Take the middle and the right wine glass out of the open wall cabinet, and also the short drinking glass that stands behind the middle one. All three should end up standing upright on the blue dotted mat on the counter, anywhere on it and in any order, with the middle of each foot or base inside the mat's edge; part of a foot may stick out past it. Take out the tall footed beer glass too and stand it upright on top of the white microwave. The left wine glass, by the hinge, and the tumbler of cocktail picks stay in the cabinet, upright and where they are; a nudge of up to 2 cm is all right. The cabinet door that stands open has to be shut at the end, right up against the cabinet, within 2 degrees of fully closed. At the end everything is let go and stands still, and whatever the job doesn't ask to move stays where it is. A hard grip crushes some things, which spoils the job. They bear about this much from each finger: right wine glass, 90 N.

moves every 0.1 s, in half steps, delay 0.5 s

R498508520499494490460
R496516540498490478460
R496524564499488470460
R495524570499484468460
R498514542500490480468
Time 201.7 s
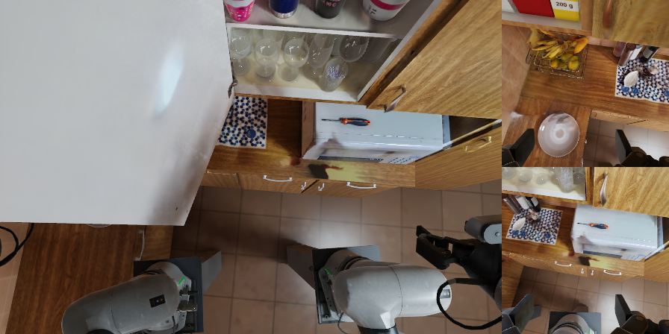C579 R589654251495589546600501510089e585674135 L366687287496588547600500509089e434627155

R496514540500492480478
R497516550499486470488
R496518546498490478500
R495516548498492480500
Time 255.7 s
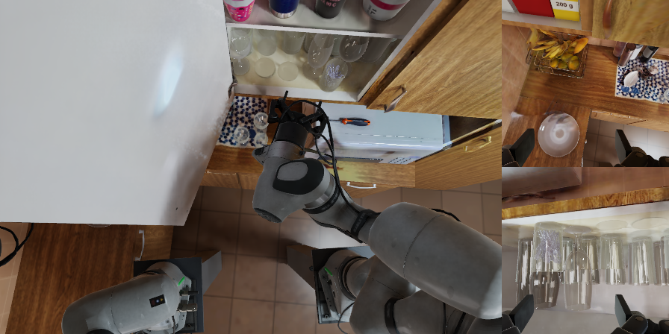C579 R535699339531529591405500532089e588611216 L366687287496588547600500509089e434627155

R504504518
R504504518500502500500
R503504514
R503504514
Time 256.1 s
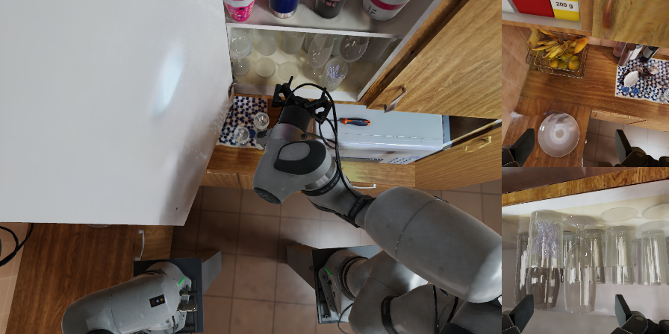C579 R538699348534530589407500536089e585610219 L366687287496588547600500509089e434627155

R507502515
R505502515
R501502508
R498502504
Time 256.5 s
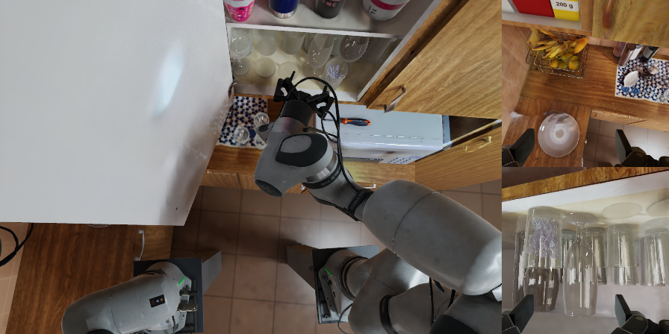C579 R539699351535530589407500536089e583610221 L366687287496588547600500509089e434627155

hold
hold
R506504521
R512506541
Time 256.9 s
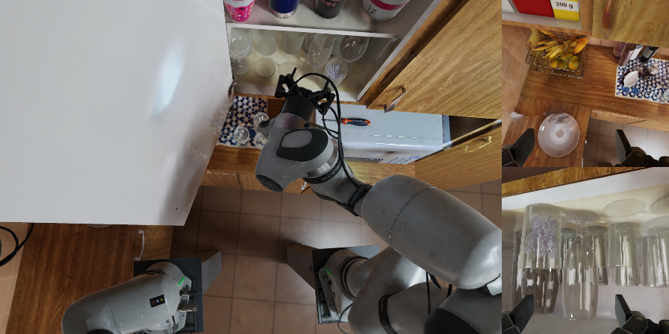C579 R541699354535529589407500537089e582611222 L366687287496588547600500509089e434627155

R517506554
R513506549
R507504529
R508504525
R508502525
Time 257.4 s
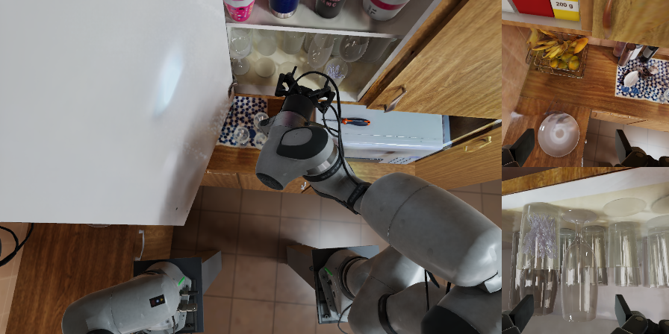C579 R542700357535529589407500537089e580611224 L366687287496588547600500509089e434627155

R511502529
R506504523
R503504514
R505502515
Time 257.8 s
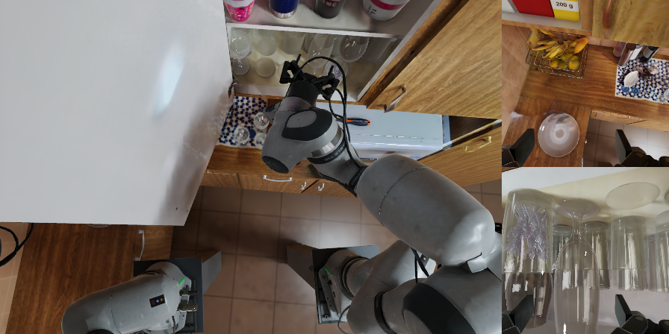C579 R544701364535530589407500537089e576611228 L366687287496588547600500509089e434627155

R506502517
R504502516
R503502514
R503502512
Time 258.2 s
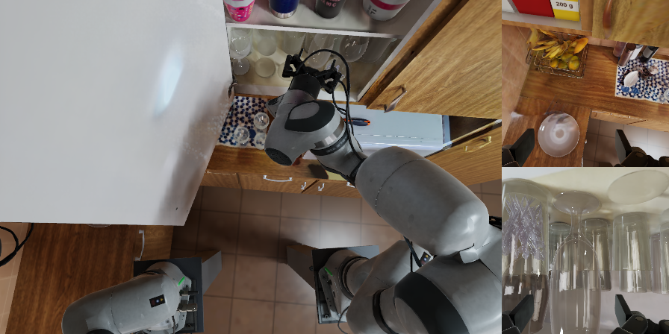C579 R546701369535530589407500537089e574612230 L366687287496588547600500509089e434627155

R503502508
hold
hold
hold
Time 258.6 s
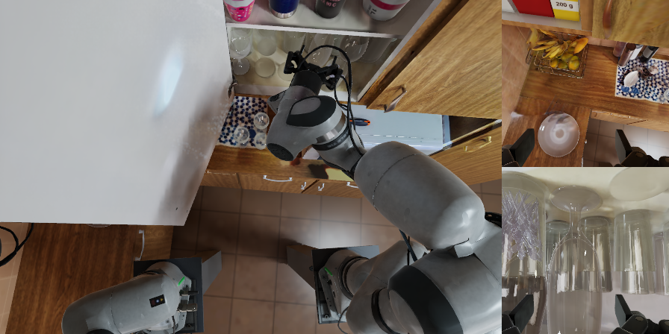C579 R547701372535530589407500537089e573612232 L366687287496588547600500509089e434627155

R500500500500500500460
R500500500500500500460
R500498500500500500460
R500498500500500500460
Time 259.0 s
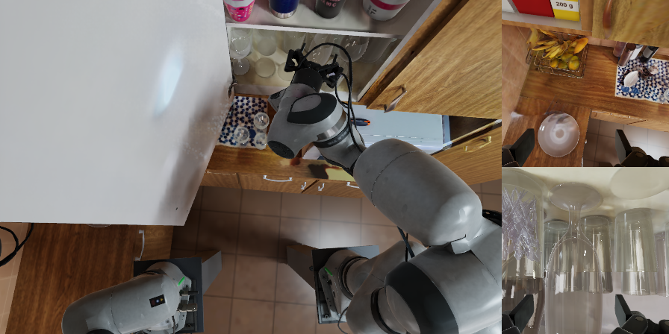C579 R547702373535530589407500537089e572612232 L366687287496588547600500509089e434627155

R500498500500500500460
R500498500500500500460
R500490500500500500460
R500482500500500500460
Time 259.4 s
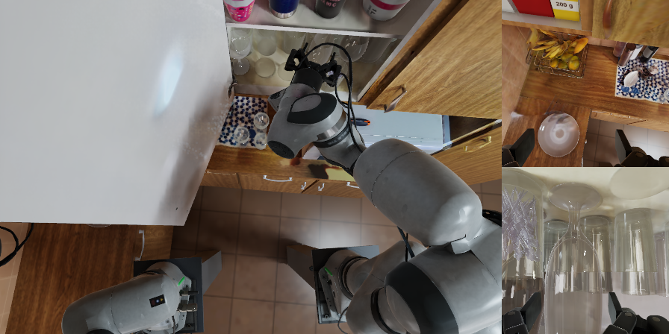C579 R547701373535530589407500537066e572612232 L366687287496588547600500509089e434627155

R500482500
R502492498
hold
hold
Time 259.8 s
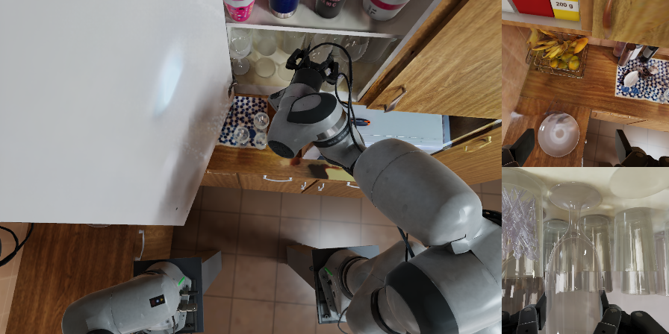C579 R547701373535530589407500537056e572612232 L366687287496588547600500509089e434627155

hold
hold
hold
hold
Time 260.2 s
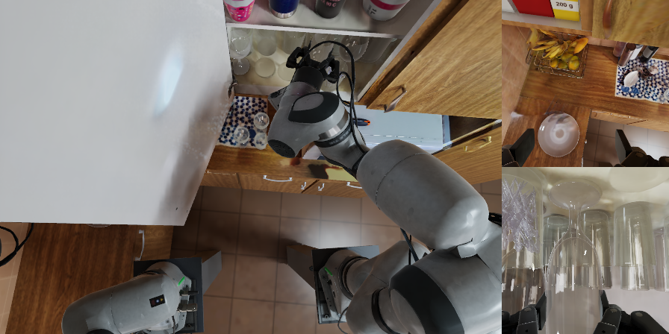C579 R547699373535530589407500536056e573612231 L366687287496588547600500509089e434627155

hold
R477500490
R456500478
R456498460
R475498451500498498490
R495498443498494500490
R500498440500494500490
R504496438502494500490
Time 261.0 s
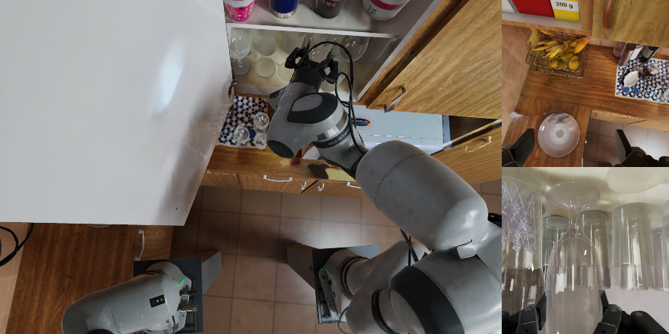C579 R545699372535530589407500536056e574612231 L366687287496588547600500509089e434627155

R500498438502494498490
R500498440500492500490
R502496440500494500490
R502500440502494500490
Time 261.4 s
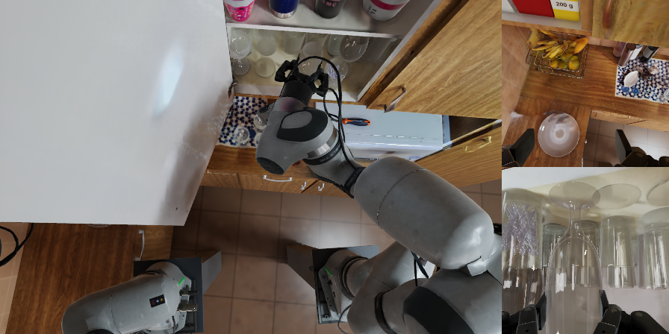C579 R539699362533530589406500534056e577611226 L366687287496588547600500509089e434627155

R502506440502494498490
R503522446
R504530454500496500490
R505546468
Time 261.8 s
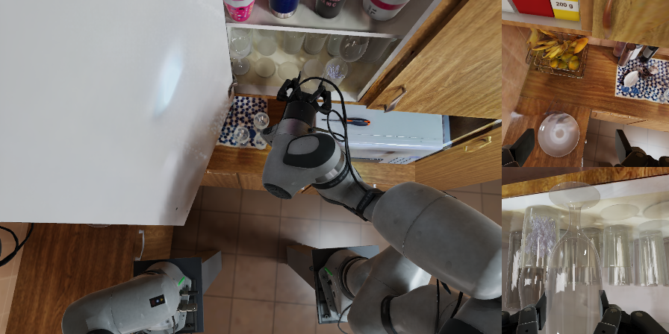C579 R540699349529530591405500530056e587611218 L366687287496588547600500509089e434627155

R504552480
R505556494502502500490
R502558500
R502558504
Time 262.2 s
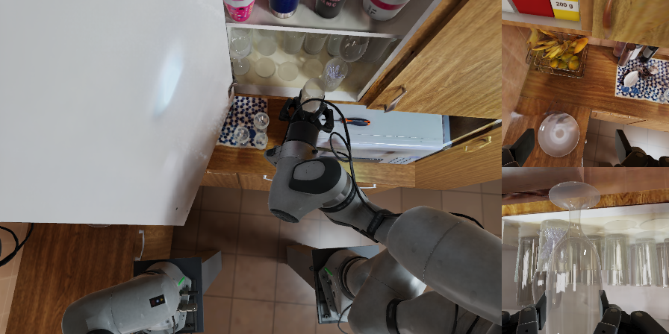C579 R540701337526530592404501527056e594611212 L366687287496588547600500509089e434627155

R504558504502502502490
R504558502
R502558502502502500490
R502558502
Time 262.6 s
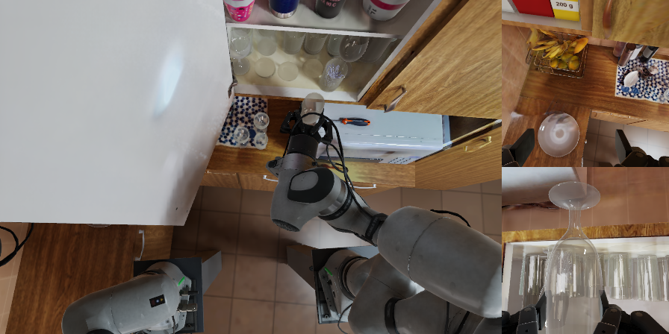C579 R542713333526530592404501527056e590611215 L366687287496588547600500509089e434627155

R504558504502502500490
R502560502
R504560502500502500490
R504560502
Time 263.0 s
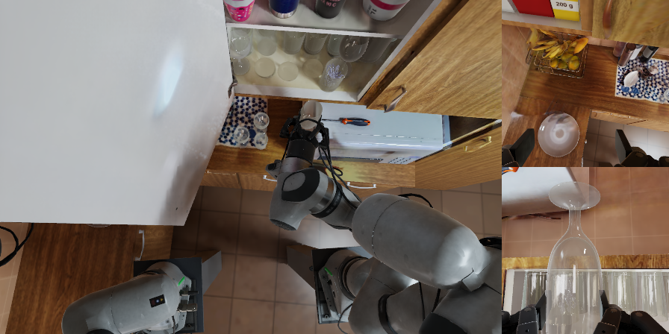C579 R543725334527530591404501529056e578611223 L366687287496588547600500509089e434627155

R504558504502502500490
R503558506
R505558509502502500490
R509548527
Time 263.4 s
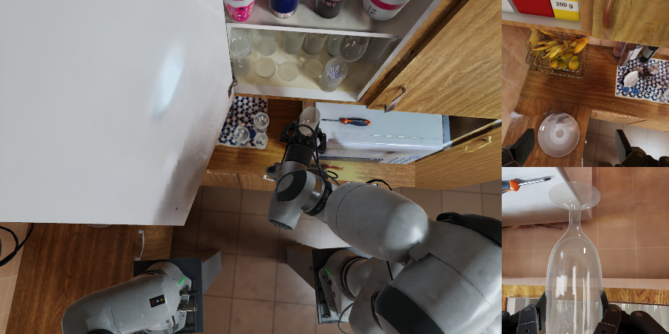C579 R544737334529530591405501530056e565613231 L366687287496588547600500509089e434627155

R516538542
R519524554e492522541
R521514556498502502490
R517506558
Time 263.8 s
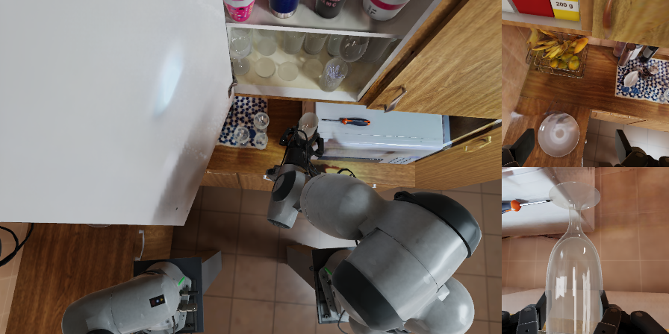C579 R546750334531530590405501532056e553619239 L366687287496588547600500509089e434627155

R515508556
R517510556
R521510556
R521508558
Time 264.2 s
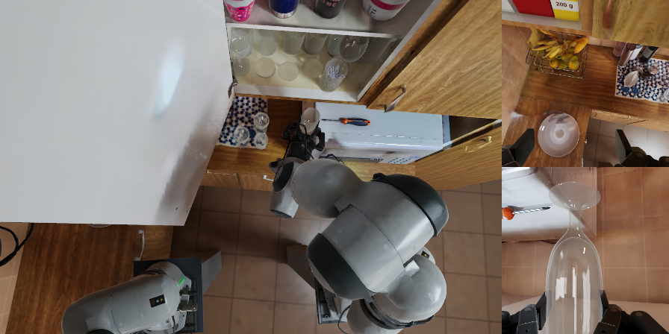C579 R549756343532529590406501533056e547625247 L366687287496588547600500509089e434627155

R521510554
R532510547
R540510540
R552508527
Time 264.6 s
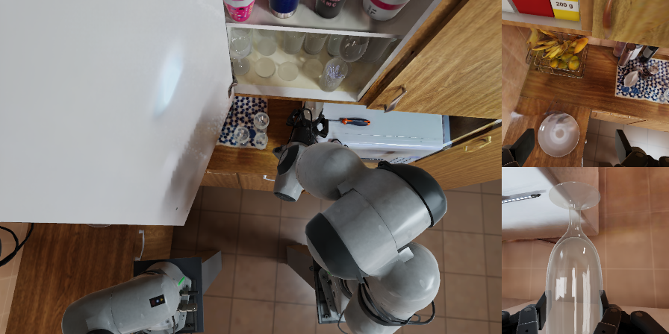C579 R553757354532530590406501534056e547627253 L366687287496588547600500509089e434627155

R553508517
R532506505
R526506502
R526506502
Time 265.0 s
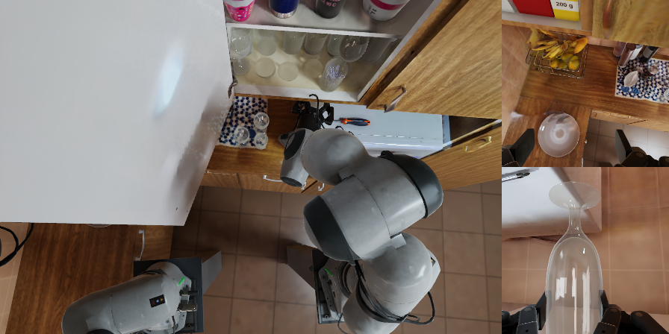C579 R559758365532530590406501534056e548630258 L366687287496588547600500509089e434627155

R538506502
R526506500
R512508499
R510512501
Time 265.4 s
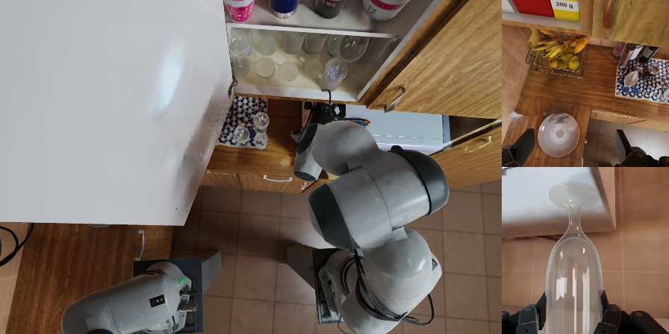C579 R568759368532530590406501533056e550631261 L366687287496588547600500509089e434627155

R514514501
R510510503
R504510500
R502514500
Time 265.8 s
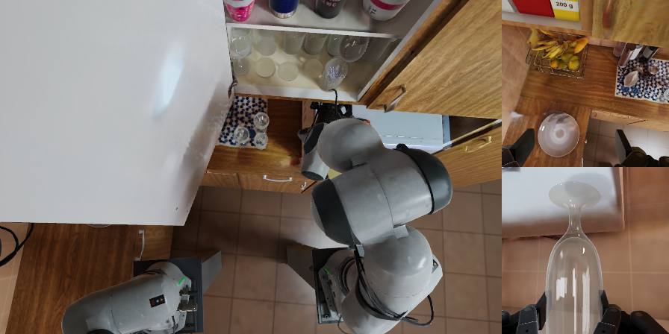C579 R574760369532530590406501533056e552632262 L366687287496588547600500509089e434627155

R504518500
R502512500
R502506500
R500504498
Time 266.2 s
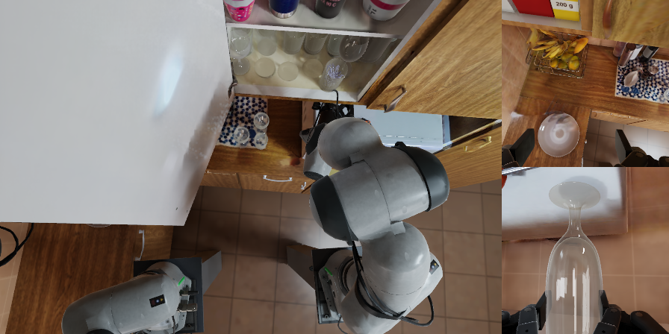C579 R576762369532530590406501533056e551633264 L366687287496588547600500509089e434627155

R500504498
R500504498
R500504498
R500504498
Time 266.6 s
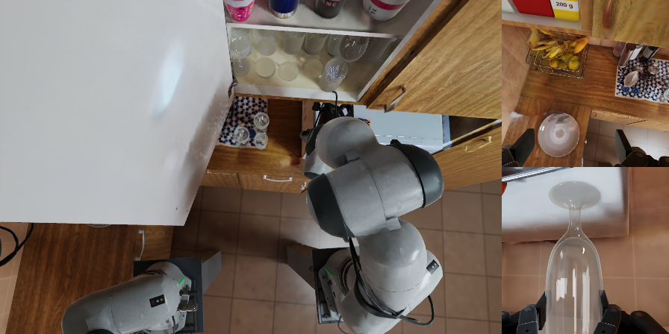C579 R576763369532530590406501533056e550635265 L366687287496588547600500509089e434627155

R500504498
R500504498
R500504498
R500504498500500500533 L524502504502510498460
R498504498500500500533 L547504509506520497460
R498504496500500500533 L569506513509528493460
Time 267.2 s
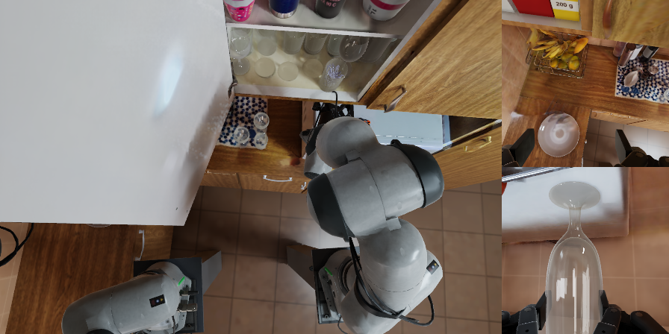C579 R576763369532530590406500533056e550635265 L366687287496588547600500509089e434627155

R500496500500500500526 L569506511509530493460
R500494500502500500516 L549504509505522494460
R492494475500500500507 L549502509507522495460
R483494450 L559504510509528495460
R484490454 L554504507507522493465
